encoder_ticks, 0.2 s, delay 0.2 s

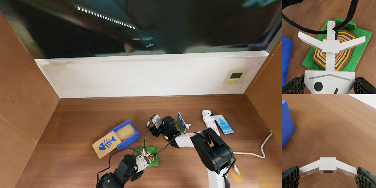R joints 26 117 55 34 -15 -15, 441 25 72, 64 62 -45, 73 -68 10, 61. L joints -40 40 17 -20 -3 25, 194 104 96, 60 -42 -69, -77 -54 -34, 51. Camera -49 68 882, 69 2 -72, 0 -100 -3
2349,3380,2675,2438,1877,1882,61,1594,2505,2237,1819,2015,2333,51

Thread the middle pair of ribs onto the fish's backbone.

2292,3265,2559,2444,1703,1740,50,1723,2627,2319,1846,2161,2507,41
